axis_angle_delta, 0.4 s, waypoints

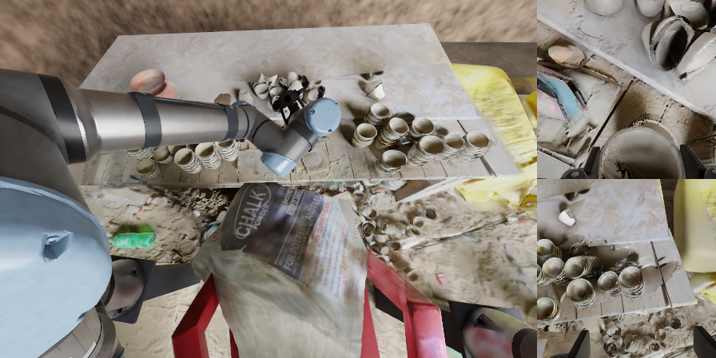R 380 -571 426, 50 0 -86, 0 -100 0, 87. L 581 53 58, 54 26 -80, 58 -80 13, 69. Camera 138 39 584, 40 10 -91, 11 -99 -6

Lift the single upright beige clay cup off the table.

left position: -2.1 -5.3 3.0; rotation: -0.85 0.42 0.32 32.6; gripper: 2.9
